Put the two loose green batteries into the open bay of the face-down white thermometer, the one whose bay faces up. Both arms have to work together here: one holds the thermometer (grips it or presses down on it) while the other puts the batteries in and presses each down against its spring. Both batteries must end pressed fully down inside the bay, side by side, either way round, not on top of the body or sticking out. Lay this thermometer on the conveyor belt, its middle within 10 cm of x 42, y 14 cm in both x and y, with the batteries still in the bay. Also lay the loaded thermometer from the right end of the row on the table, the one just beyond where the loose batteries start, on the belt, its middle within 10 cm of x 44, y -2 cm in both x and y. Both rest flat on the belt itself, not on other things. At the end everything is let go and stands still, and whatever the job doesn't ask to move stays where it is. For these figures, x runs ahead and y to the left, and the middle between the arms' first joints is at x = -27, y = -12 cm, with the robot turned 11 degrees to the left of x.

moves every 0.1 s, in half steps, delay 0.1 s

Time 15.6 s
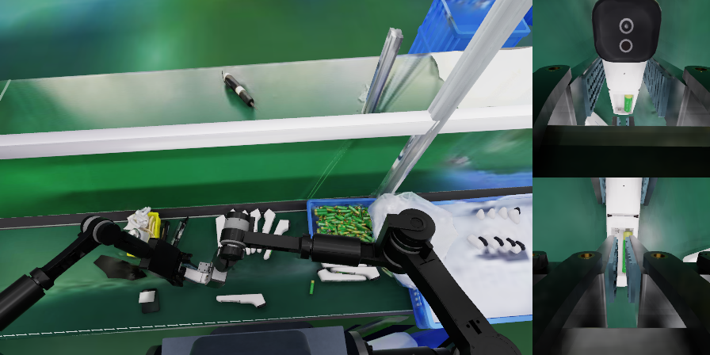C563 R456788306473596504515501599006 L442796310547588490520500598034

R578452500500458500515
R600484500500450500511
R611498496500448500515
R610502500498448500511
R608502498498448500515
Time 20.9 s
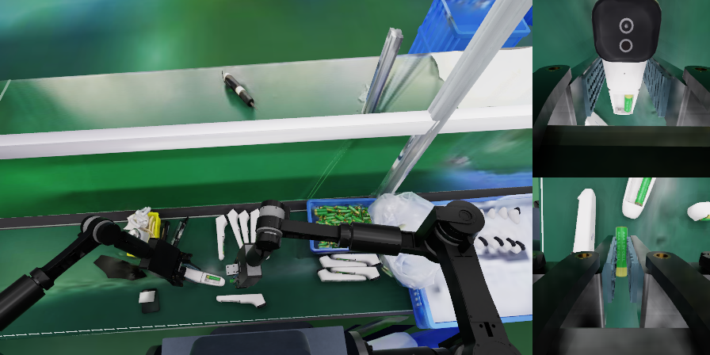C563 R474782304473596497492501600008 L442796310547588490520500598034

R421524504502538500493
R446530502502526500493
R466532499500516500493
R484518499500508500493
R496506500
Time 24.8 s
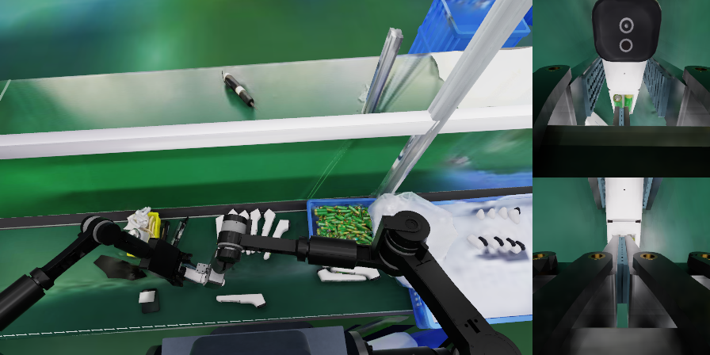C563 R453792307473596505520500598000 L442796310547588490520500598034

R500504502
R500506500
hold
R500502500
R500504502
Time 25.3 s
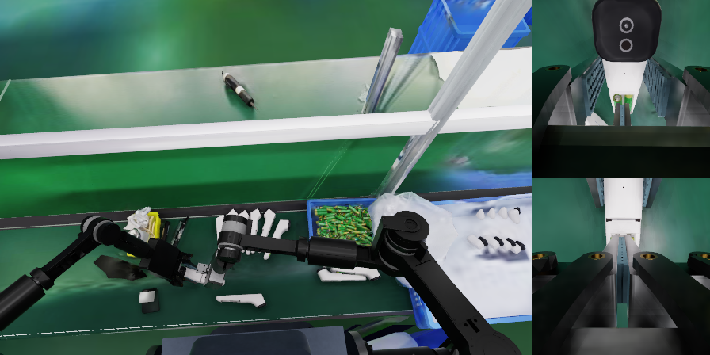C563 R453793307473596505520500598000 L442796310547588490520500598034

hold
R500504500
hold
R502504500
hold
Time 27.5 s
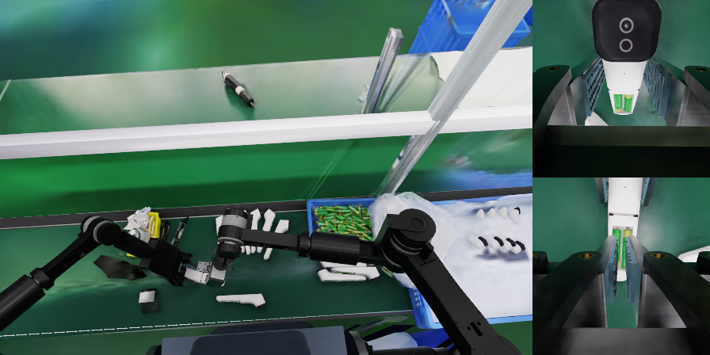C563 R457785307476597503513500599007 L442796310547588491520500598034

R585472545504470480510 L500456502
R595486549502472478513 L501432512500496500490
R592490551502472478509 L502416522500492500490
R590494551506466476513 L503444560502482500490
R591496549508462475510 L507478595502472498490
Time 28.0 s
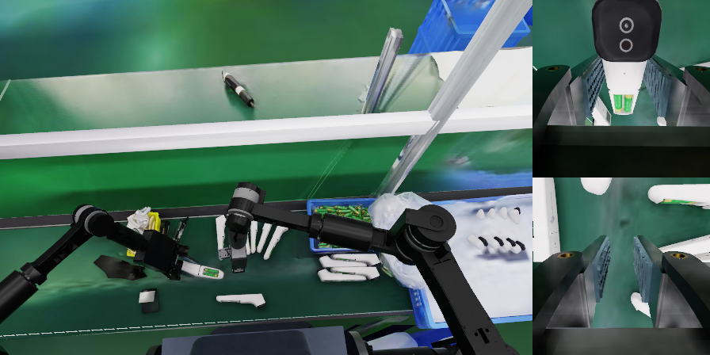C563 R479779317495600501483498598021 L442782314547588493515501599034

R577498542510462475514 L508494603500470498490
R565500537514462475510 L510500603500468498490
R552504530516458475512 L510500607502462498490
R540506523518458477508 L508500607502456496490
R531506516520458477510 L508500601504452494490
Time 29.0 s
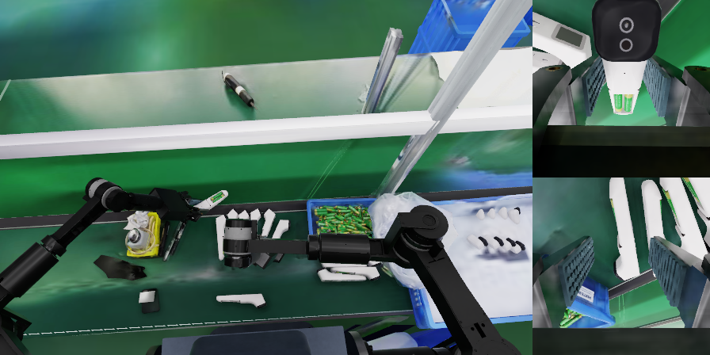C563 R504780332523588541417496555048 L445781367542584534436500577034

R512506507513474487507 L511510597504458498490
R506504502509482493505 L512514601502466500490
R504502500504492496500 L514520601500474500490
L516524602498480502490
L517530588496486504490
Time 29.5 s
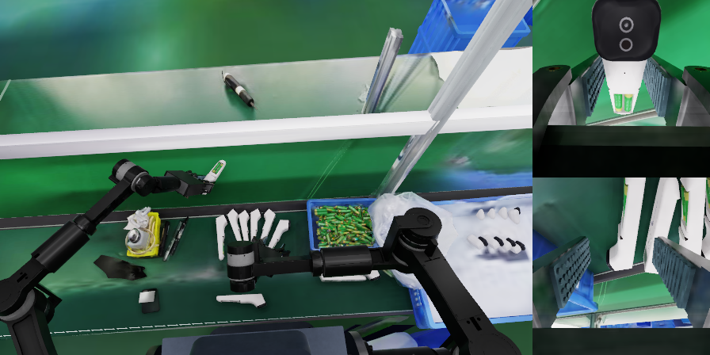C563 R506781333522582553408500539053 L447785394528583548414500551034

L518536574494488504490
L513540541490494505490
L505542516485498507490
L508532503492500503490
L508522499
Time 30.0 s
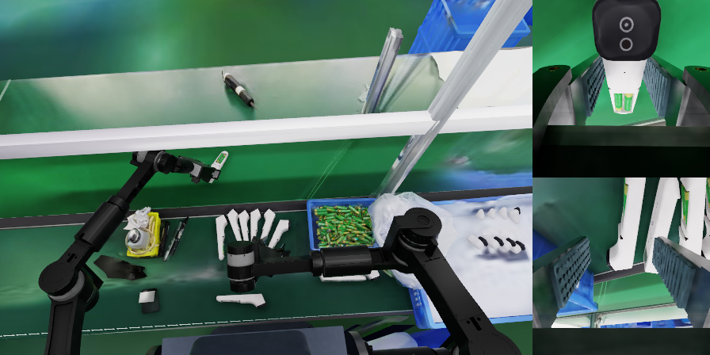C563 R506781333522582553408500539053 L449795408520588543410499544034

L502512498
hold
hold
hold
R503512516500500500483 L498500500500500500524
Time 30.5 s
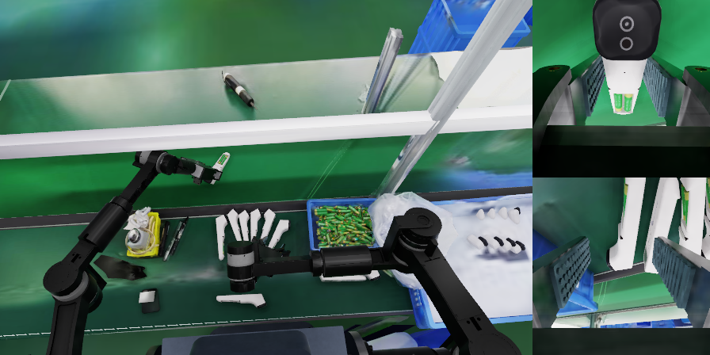C563 R506781333522582553408500539053 L450797408521588543410499544034

R506524533500502500483 L500500500500500500524
R511536539500502500488 L495484490506500496520
R513546541 L490464479513500493505
R514544533 L479446462512502495500
R512540525 L468434451508500497500
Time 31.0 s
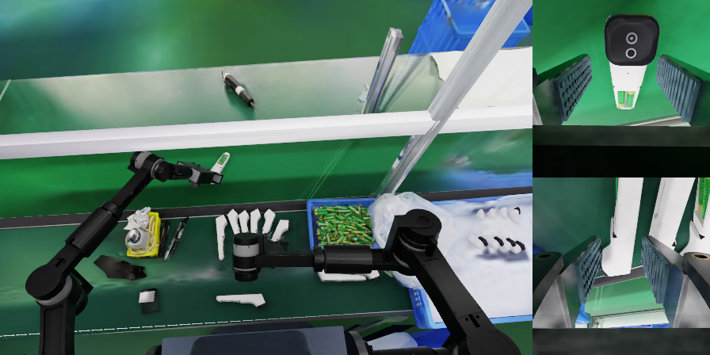C563 R507788341522582553408499539034 L449794405523586546410500544056

R509530517 L467448453506500498500
R507522513 L471468460
R504512506500500500491 L480486478
R502504502500502498491 L494496498
R502502500500500500488
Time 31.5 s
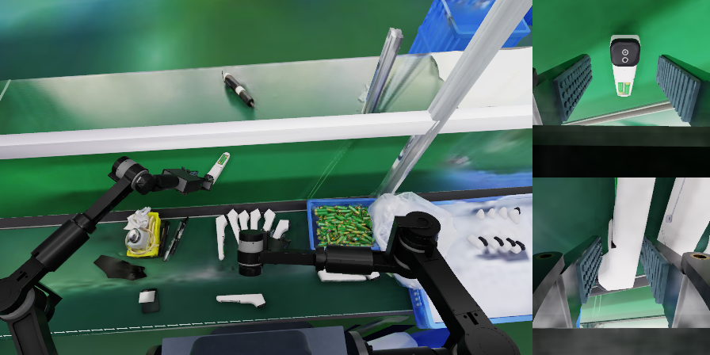C563 R510795345522582553408499540030 L443783394525583550411499545056

hold
R500500500500500500487
R500500500500502500487
R500502500500500500488
hold
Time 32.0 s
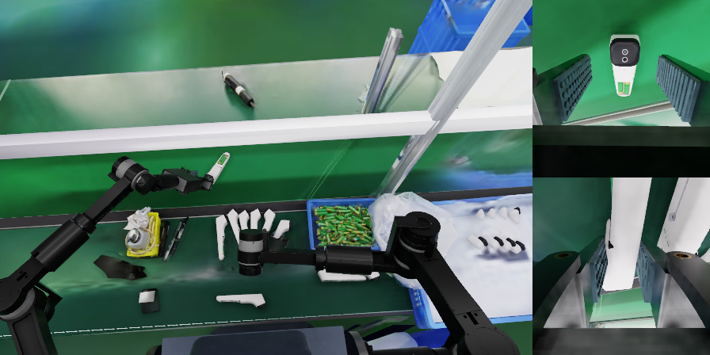C563 R510795346522582553408500540022 L443783394525583550411499545056

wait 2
R500478500
R500458500
R499436510500496500490
R498416520500492500490
R497444560502480500490
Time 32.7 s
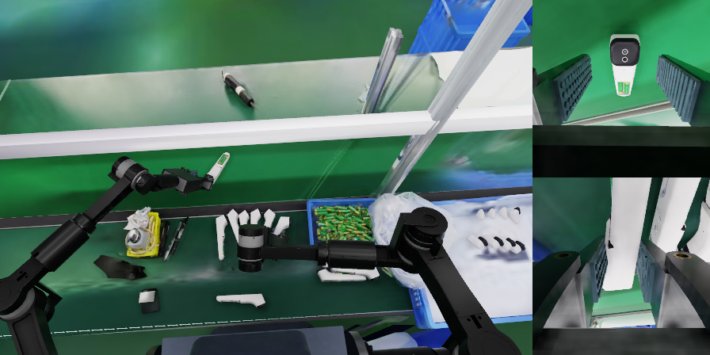C563 R509786346521582553407500538022 L443783394524583550411499545056

R495478594502466500490
R496496604502464500490
R494500606502466500490
R494504604502466502490
R496504606502468502490
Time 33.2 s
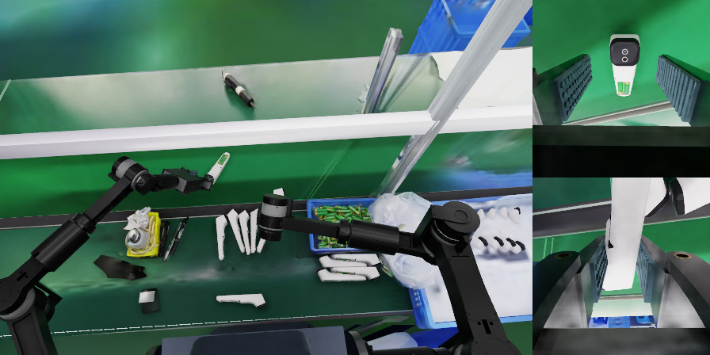C563 R507781370503581558400500505022 L443783394525583550411499545056

R488508603500472502490
R480514601500476500490
R476520601500482500490
R469522596498486502490
R470532580498490502490
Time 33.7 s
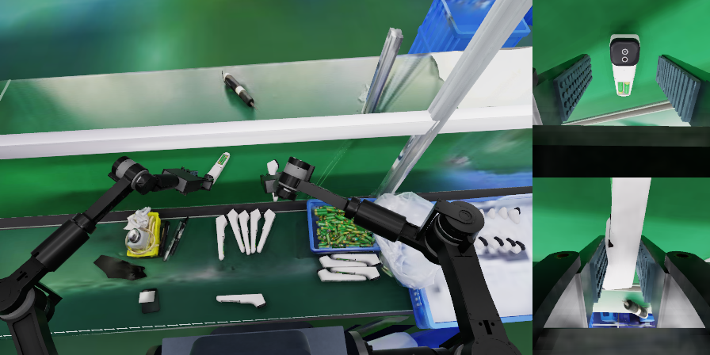C563 R503784399490581558402501481022 L443783394525583550411499545056

R473538562498492502490
R481542533
R489542511
R496534502
R498522500
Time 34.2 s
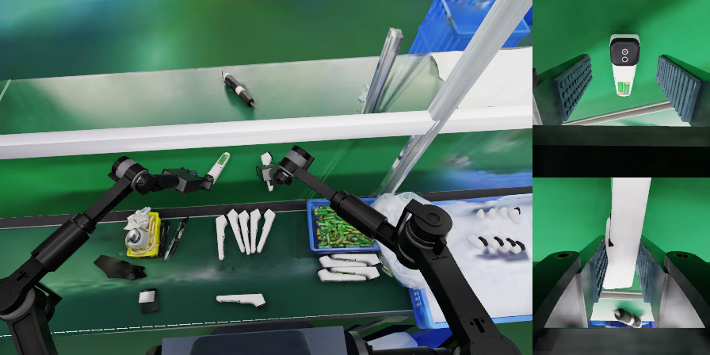C563 R499794410486582556403499477022 L443783394524583550411499545056

R500510500
hold
hold
hold
R500500500500500500530
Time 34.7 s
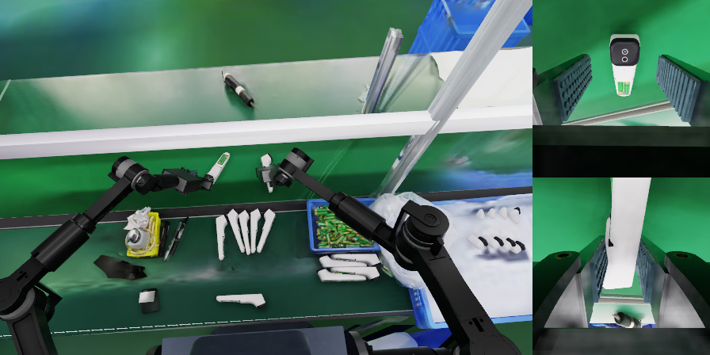C563 R499796410486582556403499477022 L443783394524583550411499545056

R500500500500500500530
R500500500500500500525
R500500500500500500508
hold
hold
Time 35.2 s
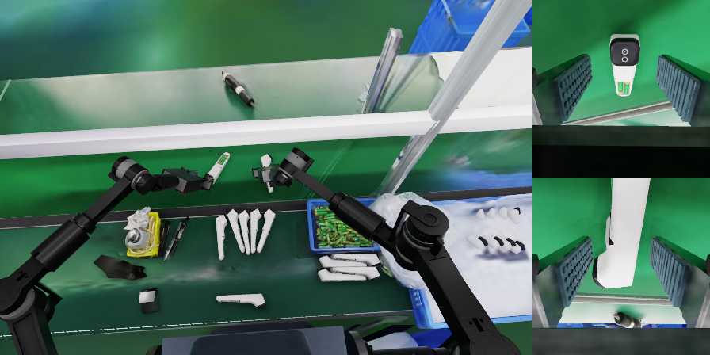C563 R499796410486582556403499477049 L443783394524583550411499545056

hold
R503482486
R506462474504500500500
R513448457506500500500
R518442441508500501500
R518454445506498500500
R517472455
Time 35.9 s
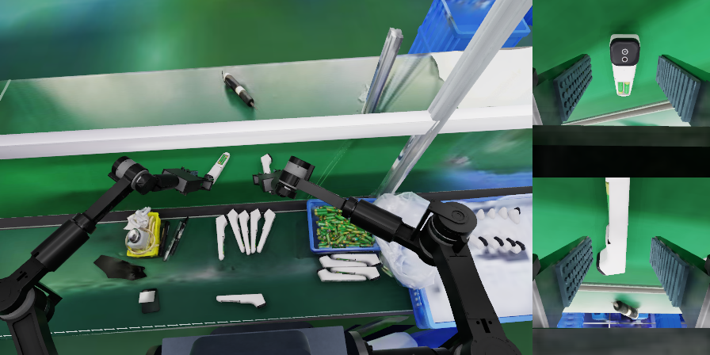C563 R500786399485580558403499477049 L443783394524583550411499545056

R510486477
R504496496
hold
hold
hold
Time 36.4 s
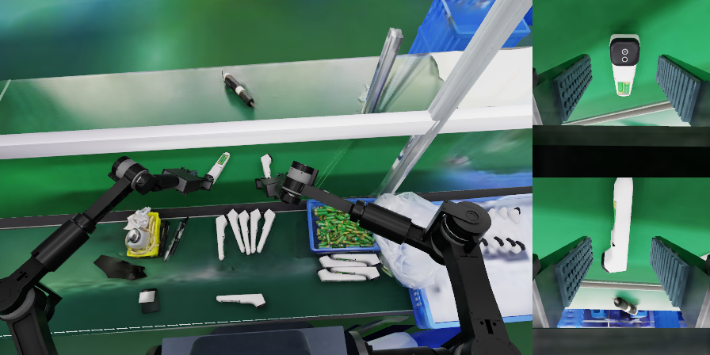C563 R502783394485579559403499476049 L443783394524583550411499545056

hold
hold
hold
hold
hold
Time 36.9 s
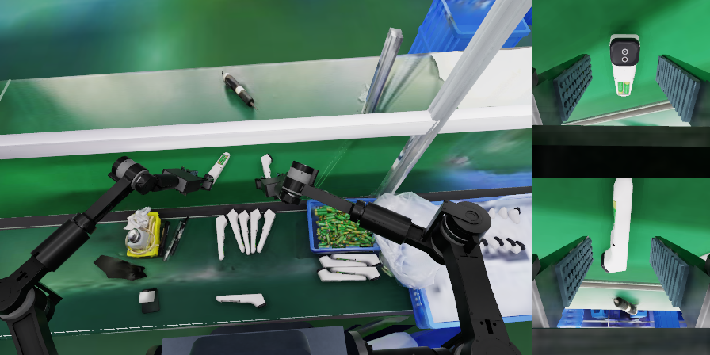C563 R502783394485579559403499476049 L443783394524583550411499545056

hold
hold
hold
hold
hold
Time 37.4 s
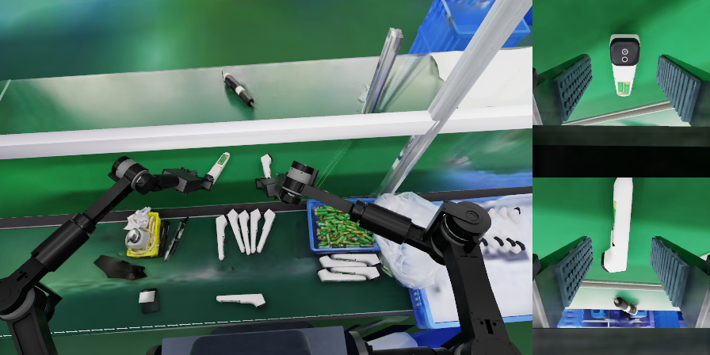C563 R502783394485579559403499476049 L443783394524583550411499545056

done
